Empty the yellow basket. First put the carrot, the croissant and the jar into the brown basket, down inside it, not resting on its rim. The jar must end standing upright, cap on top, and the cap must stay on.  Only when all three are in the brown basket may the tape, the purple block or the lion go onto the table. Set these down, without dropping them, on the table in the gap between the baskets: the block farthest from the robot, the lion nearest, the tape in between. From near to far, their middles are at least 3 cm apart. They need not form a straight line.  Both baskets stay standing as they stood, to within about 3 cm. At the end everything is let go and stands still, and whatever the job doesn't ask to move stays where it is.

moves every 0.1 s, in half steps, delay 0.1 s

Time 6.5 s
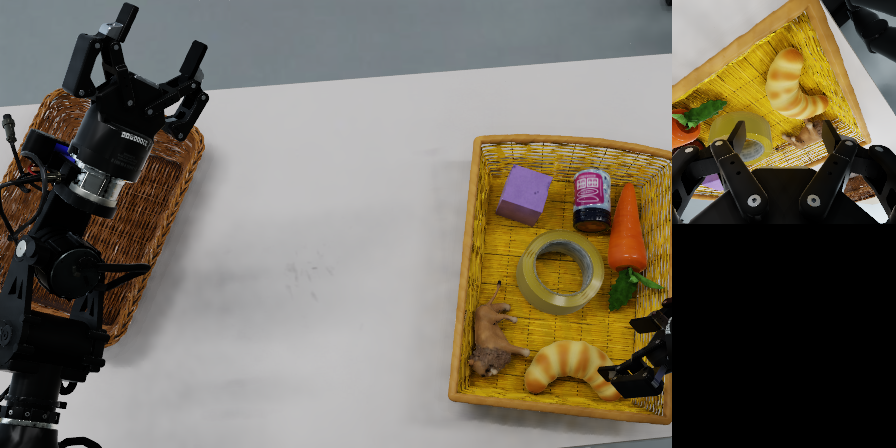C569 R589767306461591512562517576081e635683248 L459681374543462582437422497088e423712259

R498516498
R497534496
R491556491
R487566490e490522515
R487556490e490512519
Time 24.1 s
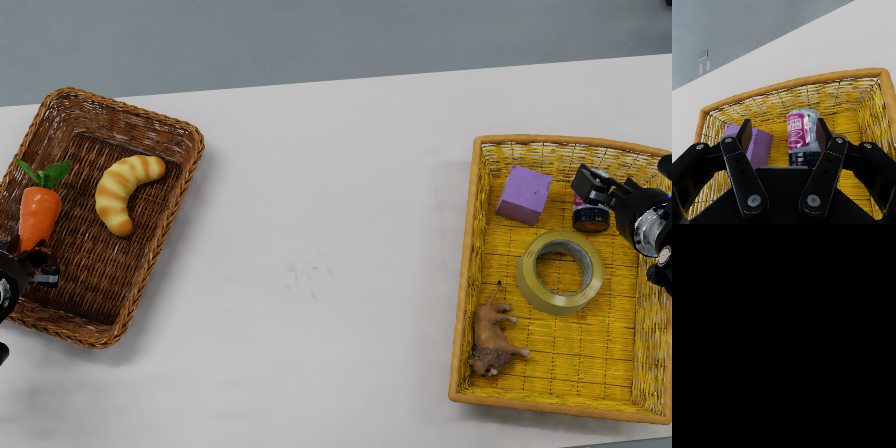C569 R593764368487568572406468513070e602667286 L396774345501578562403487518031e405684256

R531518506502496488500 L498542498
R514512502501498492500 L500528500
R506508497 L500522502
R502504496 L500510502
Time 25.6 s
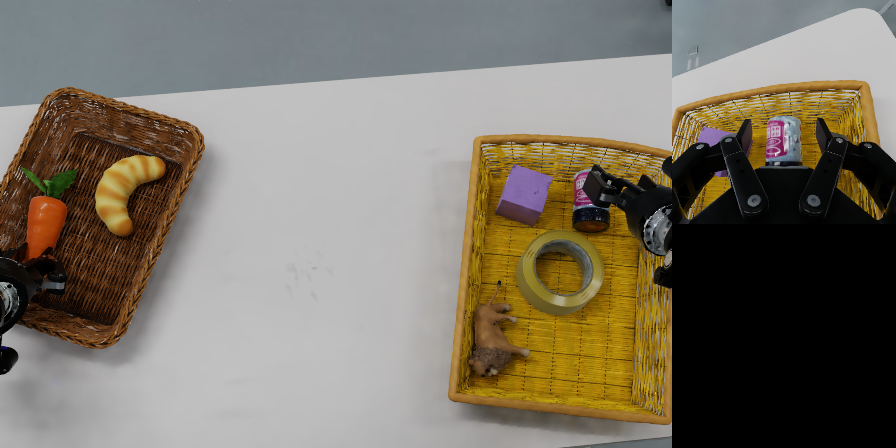C569 R598767369490568573404475511070e601671287 L396782346501578562402487517032e409692258

R484554512 L500500500500500500522
R482564516500502502500 L498494504500498500505
R485556510 L498486502
R489544507 L500476498
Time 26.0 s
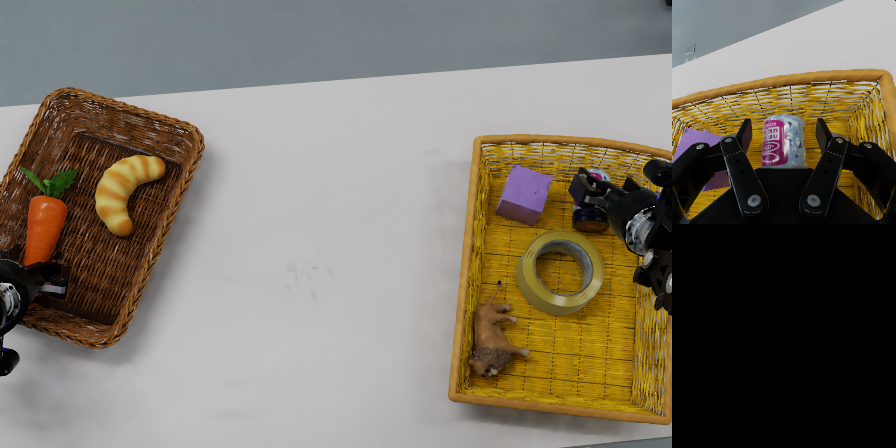C569 R595777372491568573404475511070e598681287 L396783345501579562402487517055e408692258

R493530507 L501464494
R491524505 L503454494
R496512503500500502460 L515444492504502501500
R496504501500500502460 L530440488
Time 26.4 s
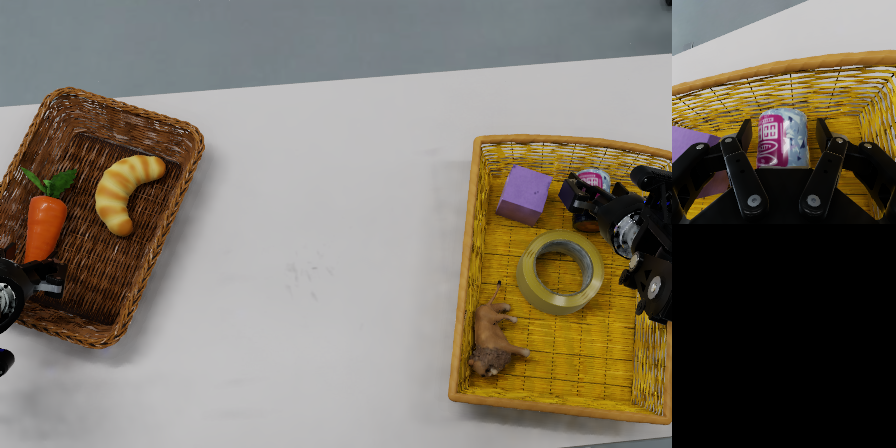C569 R594783373491568573404475511065e595689286 L397776343500579562402487517055e405686255

R500500502500500500460 L557442483508512501500
R498500502500500500460 L577442484512522502500
R502484496500500500460 L591448479516530504500
R507466491500500500460 L595452480519532507500
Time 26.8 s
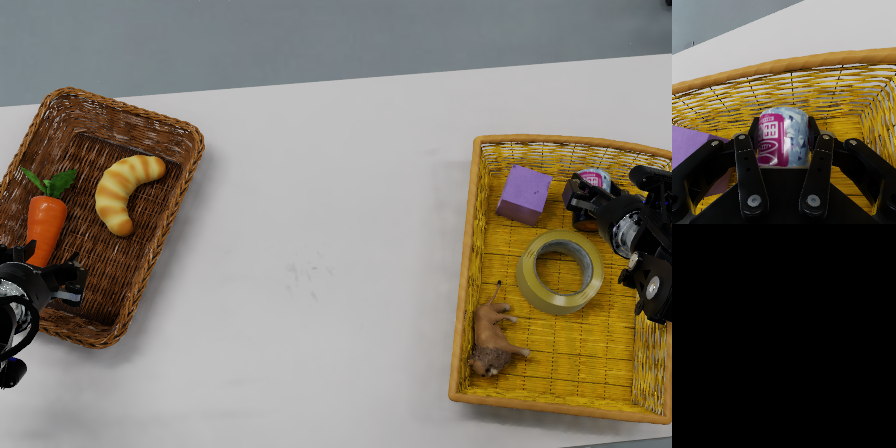C569 R594783373490568572404474511052e595688286 L410765340506575566405484528055e400678248

R504434486501502504490 L598460476520532505505
R496412483501502506490 L600462476520532505505
R457408476495502520490 L600466476519532507507
R423410472492502531490e537412482 L602466479521532507505
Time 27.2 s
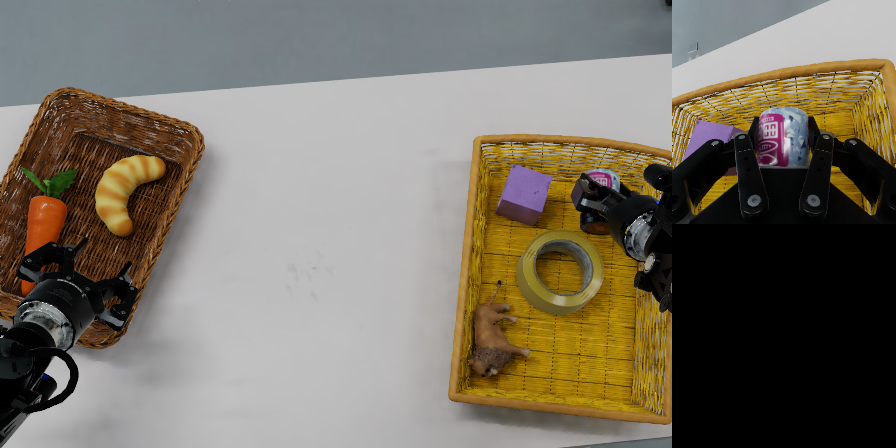C569 R593772368488569571405471513052e600674287 L430756336520565573415474546060e398675244

R387424471489502539490e529438481 L602468479523530507507e497512494
R372436474486502543490 L604470479523530507505e500518498
R358452472482502544490 L606474477523528507507
R360462476481502542490 L605472479523528507505
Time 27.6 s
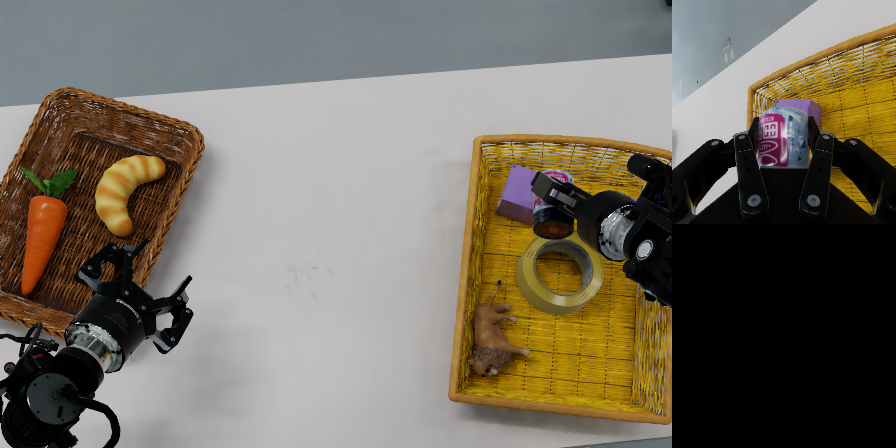C569 R570759361470570565417447519052e604663285 L451749332533553578429459558068e398677243

R354472475477502539490 L609474480523528507507
R352476475477502539490 L607476483525526507505
R350480477475500539490e476530515 L607478485525526507507
R354486475473500537490e470542516 L602480489525524507505
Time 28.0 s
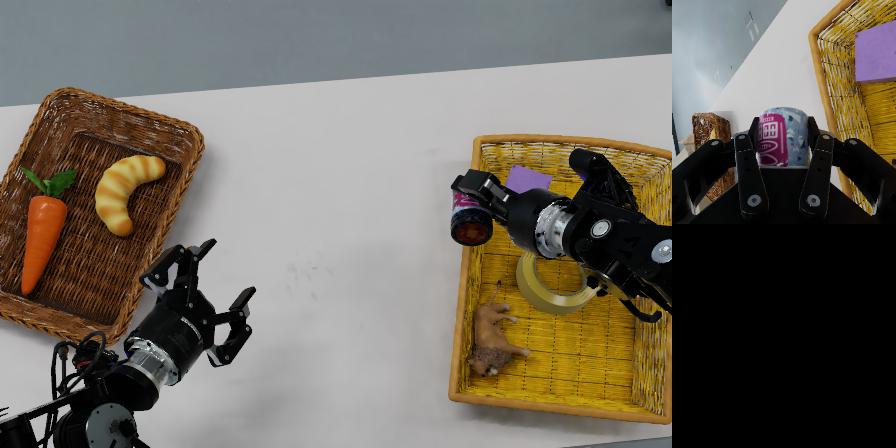C569 R540754356451569553436430531052e599663287 L472743329545541579444443561075e400682249

R362490478471502535490 L591484496523520507500e525550527
R366494479472500533490 L583488500521518507500e525552521
R387496484476500527490 L561496508516514504500
R407498484479500520490 L551500513514510502500
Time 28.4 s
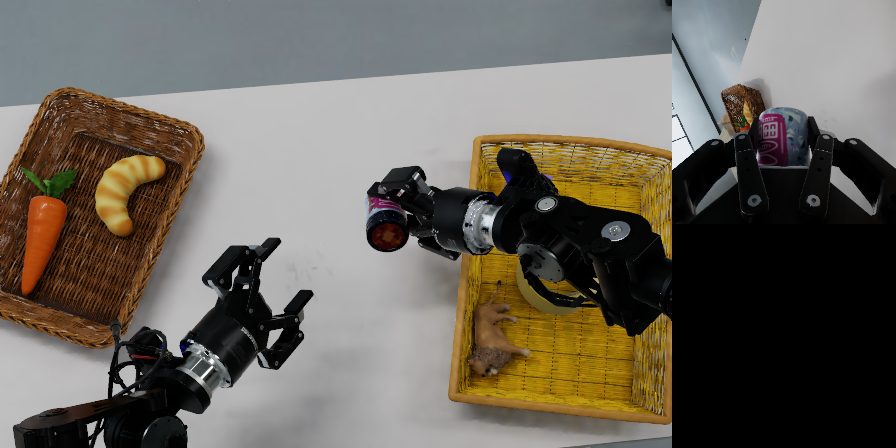C569 R516752352437565541452425545052e592670290 L489740328554531578456431558079e405689254

R437498492486500512490 L534502516510506501500
R454496494491500511490 L523504513506506501500
R480498497495500505490 L509502509e503520494
R492500499 L504500502e499518490
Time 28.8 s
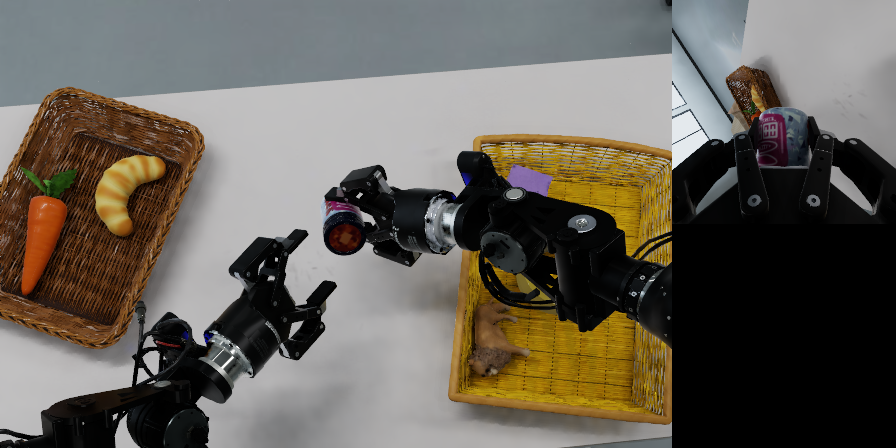C569 R501752349430562534460426554052e585676291 L496740331559525577460426555079e409693258

hold
hold
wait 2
L512506516
L524510531502500500500
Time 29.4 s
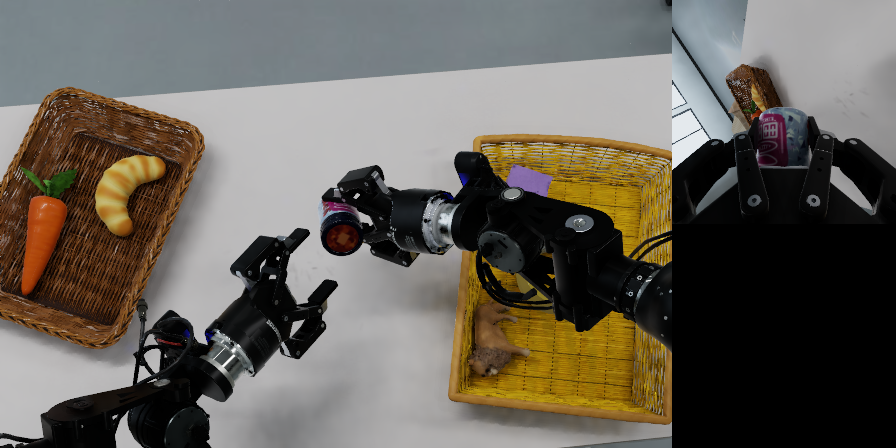C569 R500752349429562534460426554052e584676291 L497740331559525577460426555079e409695257

L529510540
L529508538
L522506529e523524509
L517504522e518524504
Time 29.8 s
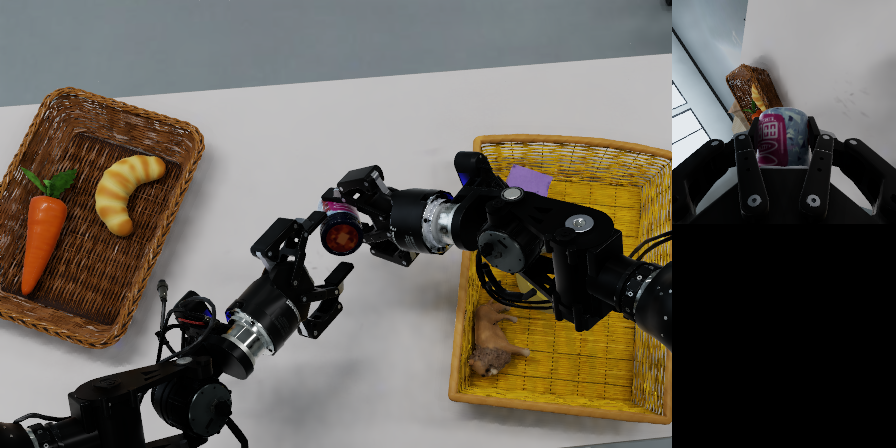C569 R500752349429562534461426554052e584676291 L502743338559525577461426554079e415699261

L506506513500498500460
L501502504500498500460
L500500502500500500460
L500500500500500500460
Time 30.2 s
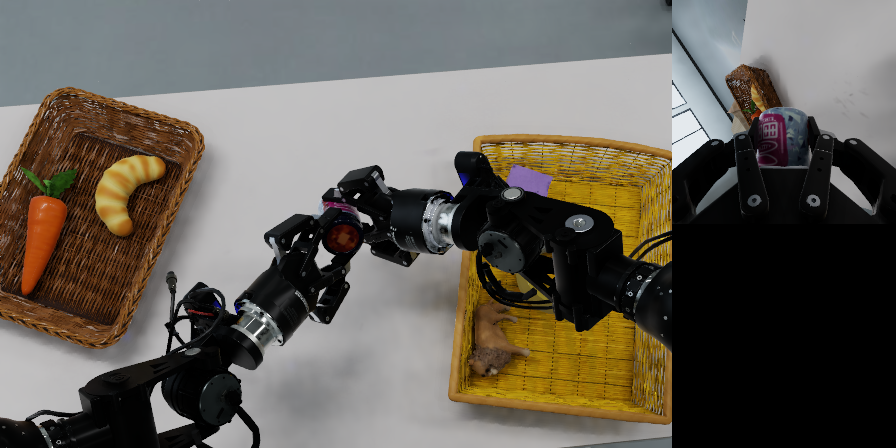C569 R501752349429562534460426554052e584676291 L504743341558525577460426554053e417702262

L500500500500500500460
L500500500500500500460
R500498500500500500520
R500498500500500500520
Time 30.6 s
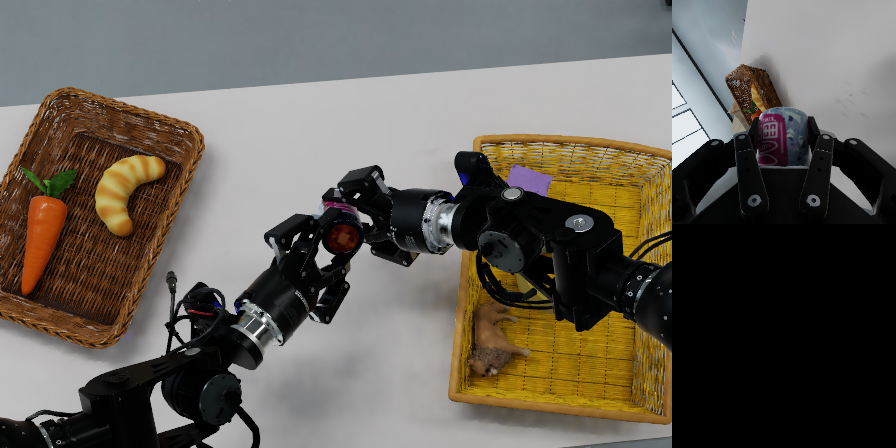C569 R501752349429562534460426554053e584676291 L504743341558525577460426554053e417702262

R508492497500500500518
R517488494500500500505
R529480492 L484498500494498497490
R534474488 L468494500490494497490
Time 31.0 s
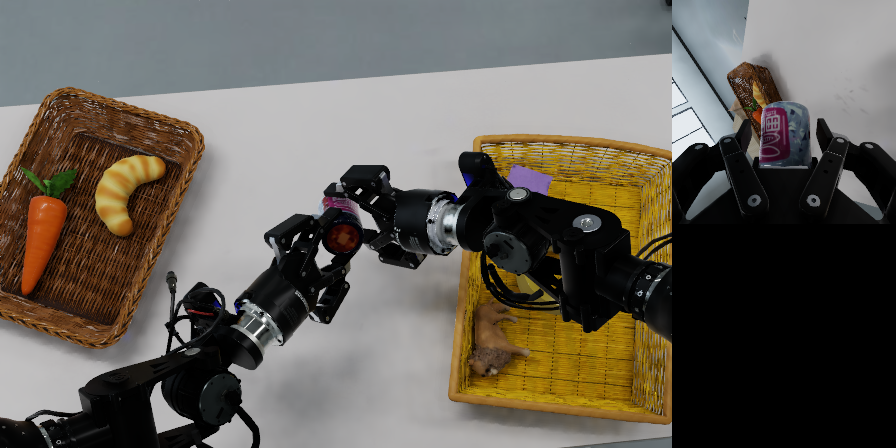C569 R502750348429562533461425554071e587674291 L503743340558525577460426554053e416701261

R550472490503502494500 L435482502483488492490
R562472490505502491500 L415478501475486489490
R581484500513504479500 L385474503472480486490
R593496510520506470500 L370472504468478484490e441450438
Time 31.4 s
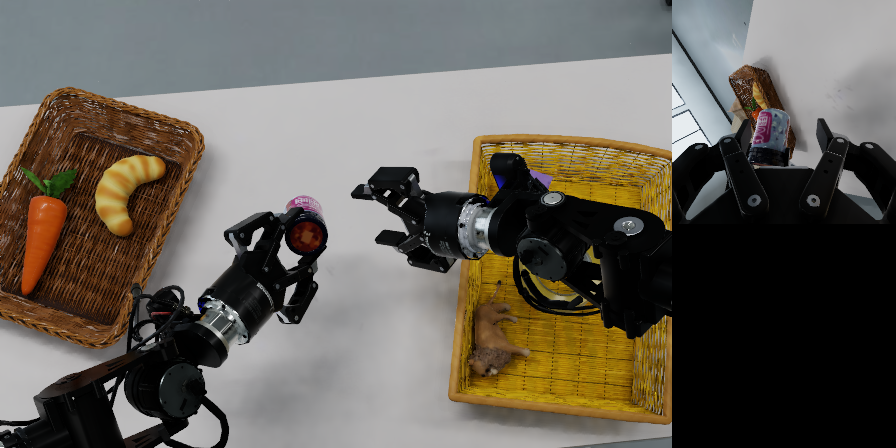C569 R512745346432564536458426552071e595667289 L490741340554534577450439562053e409695256

R599508517523504465500 L363480503466474484490e450452437
R600516521523504461500e526478485 L361488502466472486490
R597524527521504458507e515486492 L363502501468472486490
R595528526519504458507 L358508504470470486490
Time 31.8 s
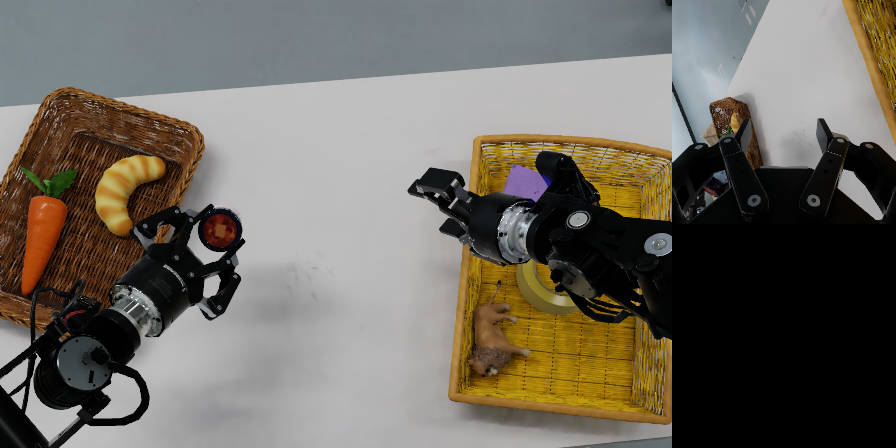C569 R532747350452572549440432542072e601660286 L464739340546548575433463564053e399685245

R595534528516504456508 L365528503470468486490
R593536530514502455505 L367542503469466488490
R586536533512502455506 L377560500468466486490
R585536533510502455500 L381568503470466486490
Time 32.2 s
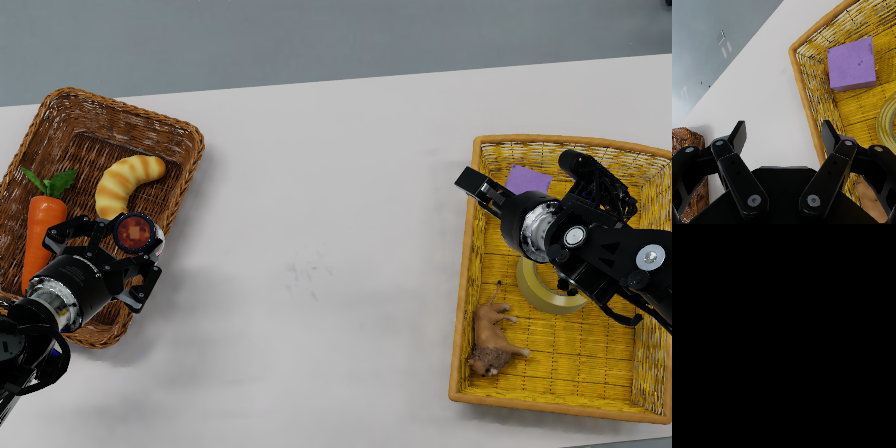C569 R551754356476578558422449536082e598659287 L437746340535561571417485553053e397681240

R571532527507500461505 L403576502477472489490
R565530524506502467500e478522511 L423582502481476492490
R554528519504502472500e483524508 L458580501489488495490
R545526514501502476500 L482572502496496499490
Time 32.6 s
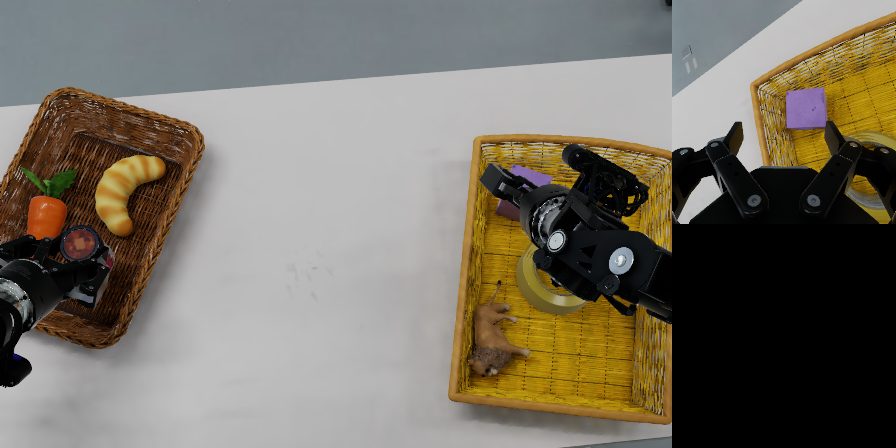C569 R565759362497578563411469535086e593661289 L419761340527569567408499538053e398686242

R531518512500500482500 L496556499
R523512507500500488500 L500542500
R516508502499502494500 L502528502
R508504501 L502522500
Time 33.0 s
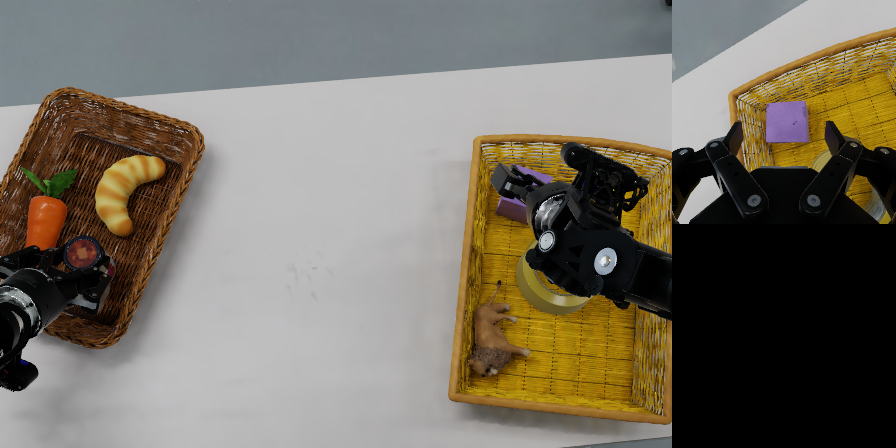C569 R570762364506577563409478535087e590664290 L417771341526570566407500537053e401692245

R504504499 L500512500
R504502499 L500504498
R504502499
R504502499
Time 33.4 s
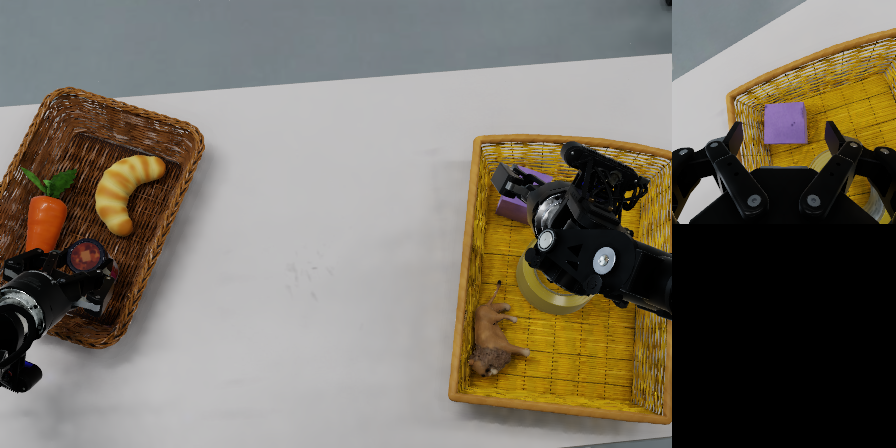C569 R571762364506577563409479535087e590664290 L418774341527570566407500537053e402693246

R504502499 L496500501
hold
hold
hold
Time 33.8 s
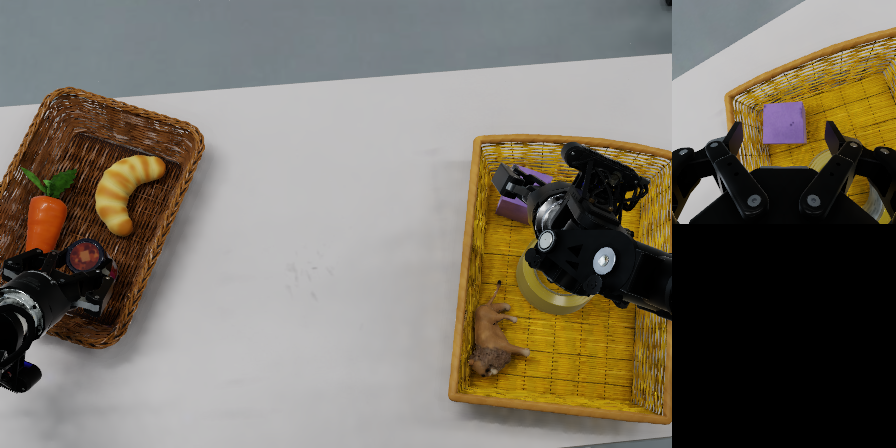C569 R571762364507578563409479535087e590664290 L417774341526570566407500537053e402693246

hold
R497516506 L500500500500500500522
R495534509 L500500500500500500522
R490554513 L500498500500500500519
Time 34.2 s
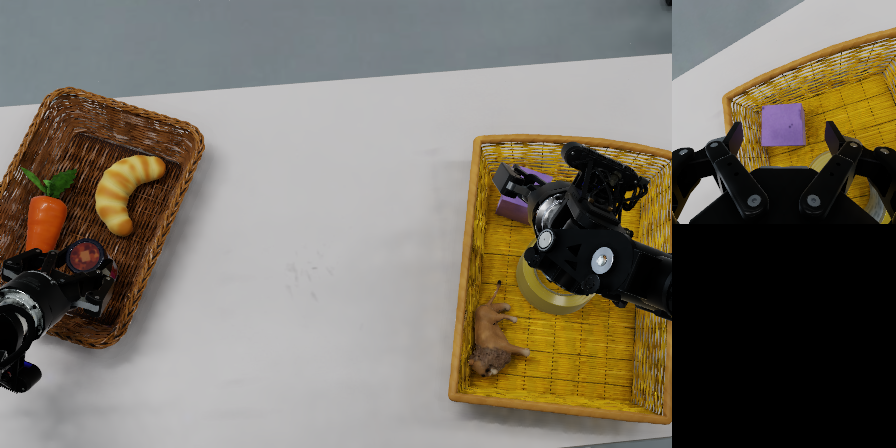C569 R571764365507577563409479536087e589667290 L417774341526570566407500537062e402693246

R490566515
R491556511 L499484496
R491544507 L497470492
R493528507 L494442485
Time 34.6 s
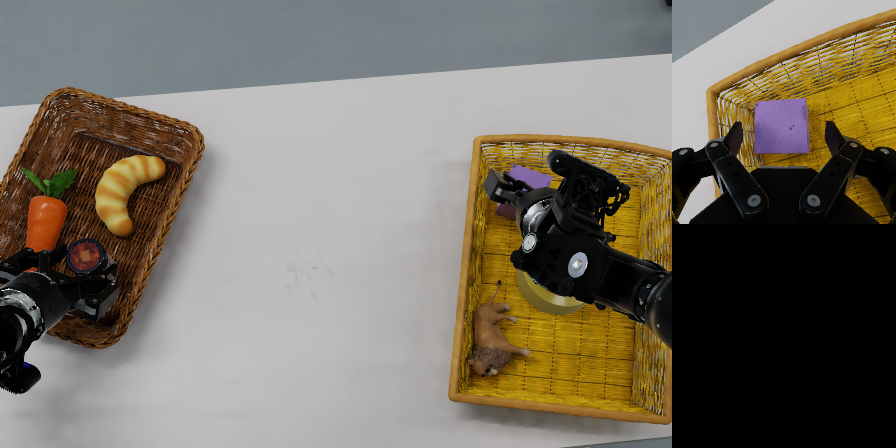C569 R570775367507578563409480536087e585677291 L418772340526570566407500538074e401691245

R493524505 L493422479
R494514503502498500460 L490418468
R494506501500498500460 L491422459
R498500500500498500460 L493444463
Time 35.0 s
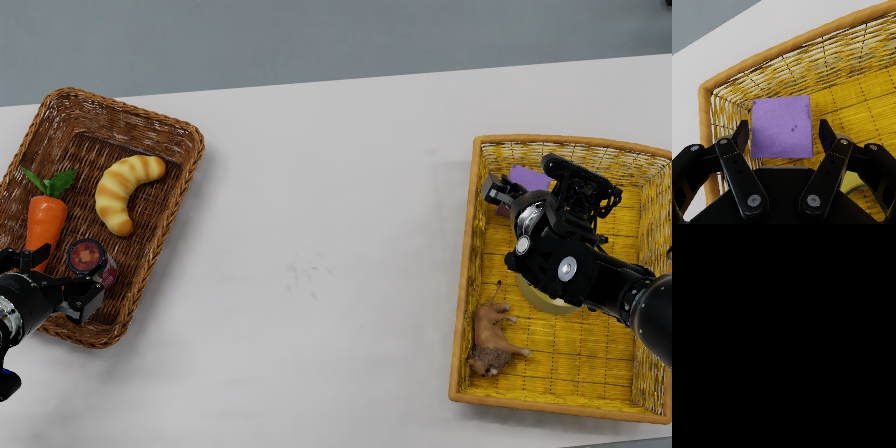C569 R569779368507577563409479535066e583681291 L417758335527570566407500538074e396682238

R498500502500500500460 L493462473
R498500502500500500460 L498484486
R498500502500500500460 L497494496
R501486496e518490500
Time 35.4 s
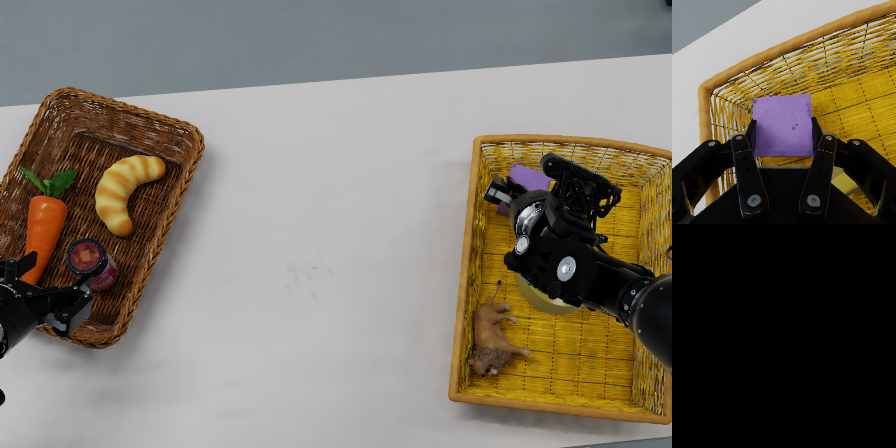C569 R569779368507577563409480535056e583681291 L416751330526570566407499538074e394676232

R503470492e526474501
R502438488500496502490
R496412483500488500490
R468396486498472500490
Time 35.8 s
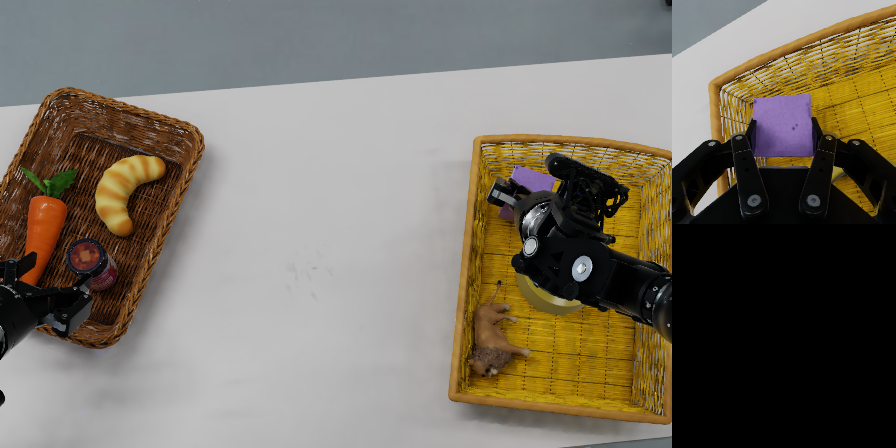C569 R569772365505578562408480533056e588674291 L416751330526570566407499537074e394676232

R441394484496458499490
R413406487498450500490
R401420489500450500490
R391460486500452502490
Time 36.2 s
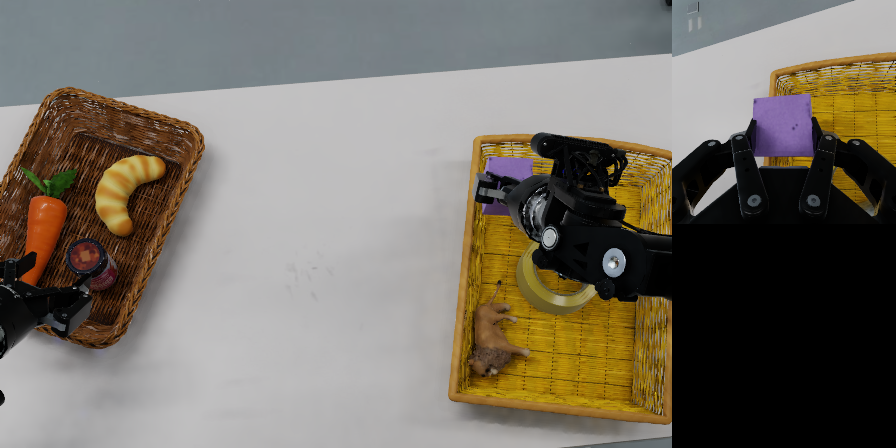C569 R555754361487580558402481504056e591658289 L416751330526570566407499537074e394676232

R389488488502452502490
R389532484502450502490
R391560484504448502490
R413586483504454502490e462586515
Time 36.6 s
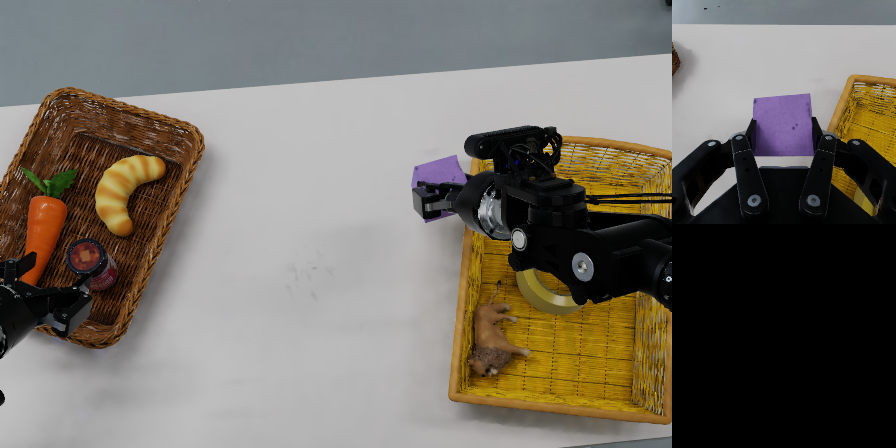C569 R532754359465579551407479468056e584659290 L416751330526570566407499537074e394676232

R431594487504460502490e466598510
R463590491500478502490
R481580493500492500490
R494560499
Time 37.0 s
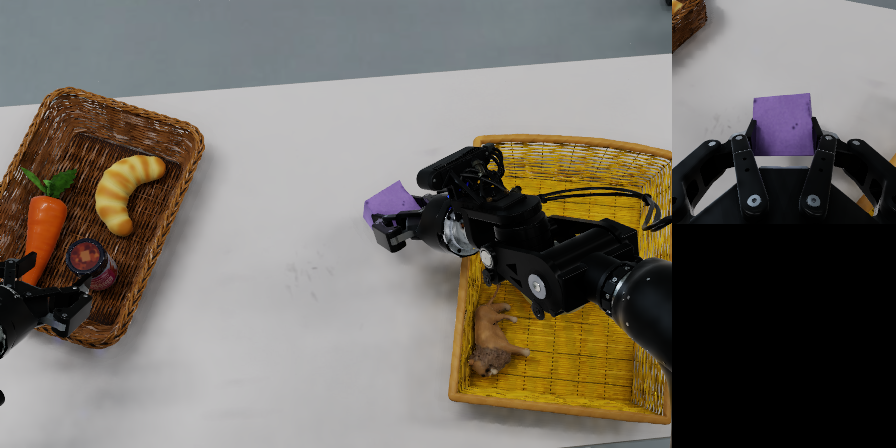C569 R520771356453577543418479447056e577676292 L416751330526570566407499537074e394676232

R494546497
R498530502
R500524500e501530494
R500512500e506520497
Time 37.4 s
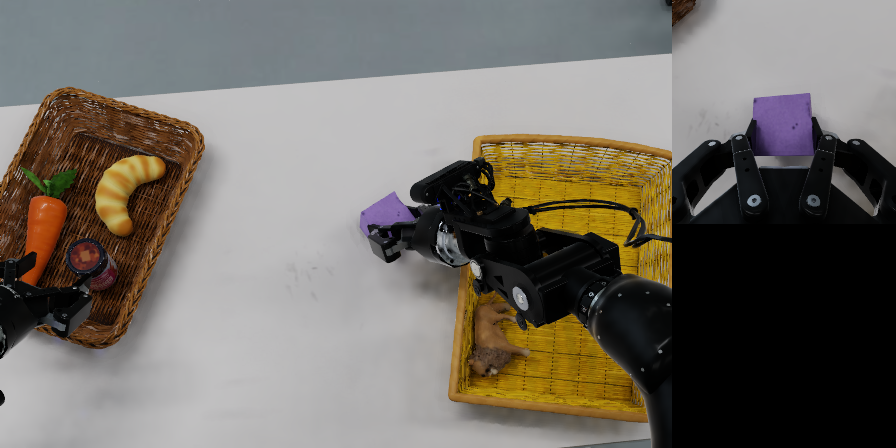C569 R519779356453577543418480446056e574684291 L416751330526570566407500537074e394676232

R500504500
R504500502
hold
hold
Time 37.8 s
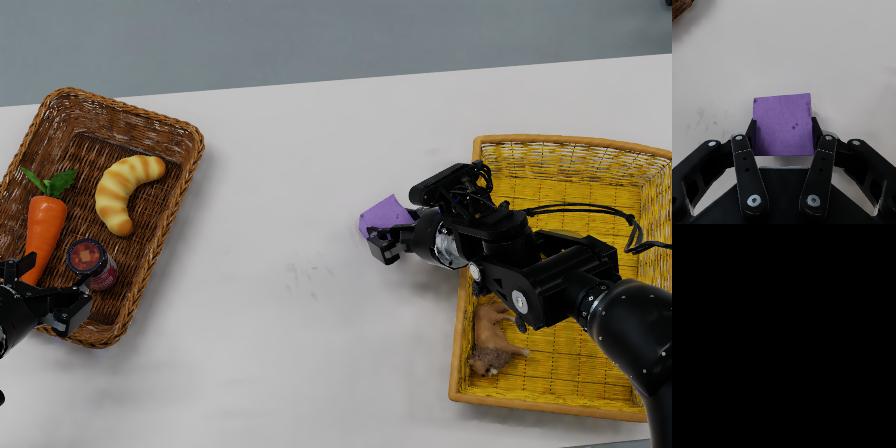C569 R518780356453577542418479446056e575686290 L416751330526570566407500537074e394676232

hold
hold
R500500502500500500525
R500498502500500500525
R502484498500500500521
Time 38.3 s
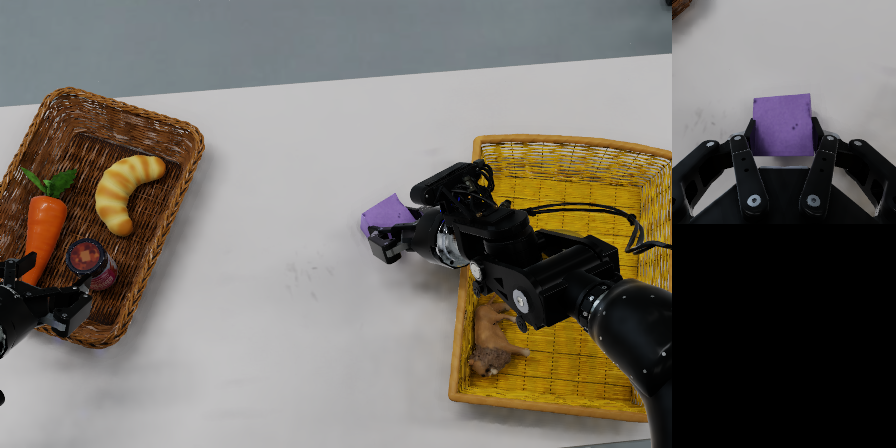C569 R519780357453577543418480447066e576685290 L416751330526570566407500537074e394676232

R506470497500500500506
R518442500
R527426497
R557424483504504497496e575424497
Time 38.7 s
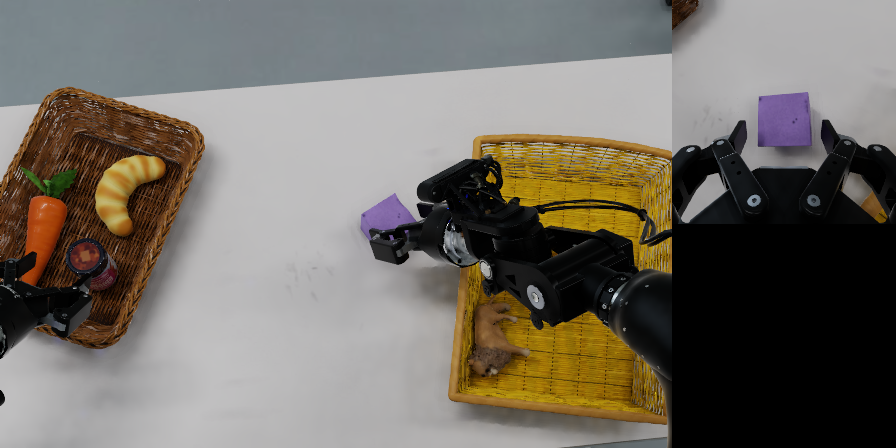C569 R521773355453578542418480447080e581678291 L416751330526570566407500537074e394676232

R583432468507506491500e591424485
R610454447505508489489
R625470437507510489491
R630490432508510487487
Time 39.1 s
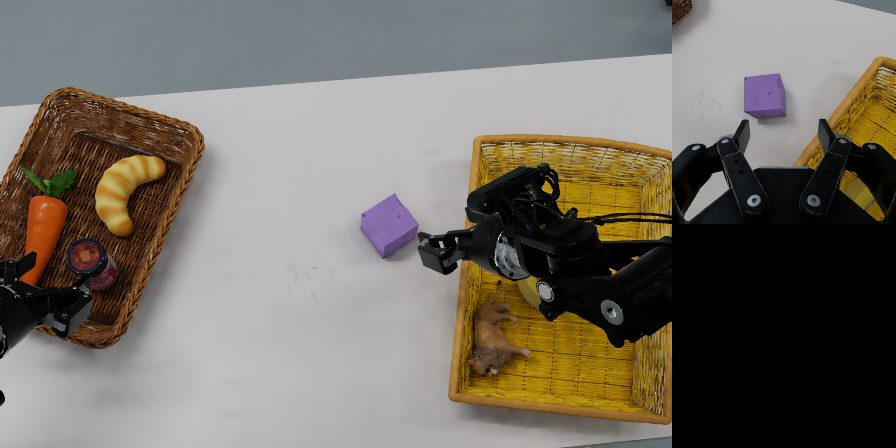C569 R540762347461578548414488450072e597665288 L416751330526570566407500537074e394676232

R623498433505508489491
R602504444503508490490
R586508457503508490494
R554506469503504494500
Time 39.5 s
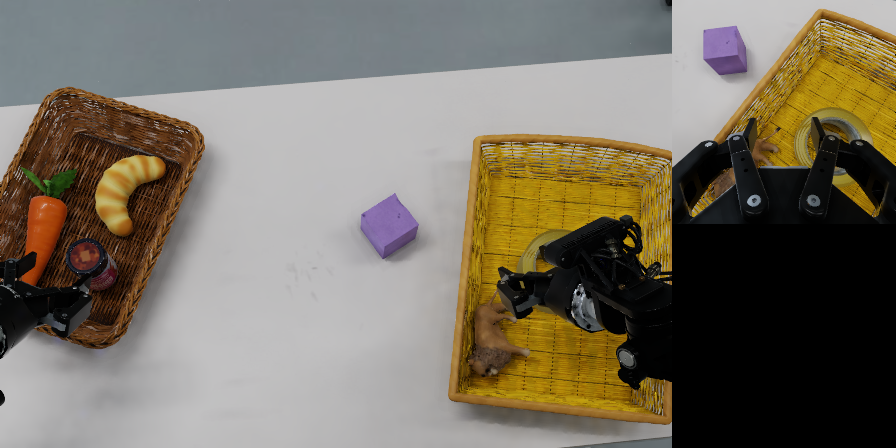C569 R563762335470579553411497454059e611659280 L416751330526570566407500537074e394676232

R541506479502504496500e529504478
R519502490e520506486
R509504495
hold
